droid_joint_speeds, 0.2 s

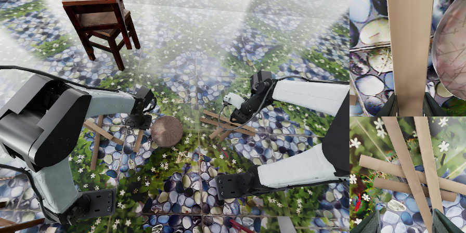R joints -13 98 51 -39 -5 -61, 281 -339 163, 9 7 -99, 74 -67 2, 50. L joints -33 123 66 -33 0 -17, 295 101 87, 0 0 -100, -27 -96 0, 24. Camera 55 0 724, 40 -9 -91, -11 -99 5

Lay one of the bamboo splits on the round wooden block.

[0.10, 0.81, -0.03, 0.61, 0.15, -0.53, 0.49, -0.44, 0.38, 0.52, -0.14, -0.02, -0.59, 1.00]
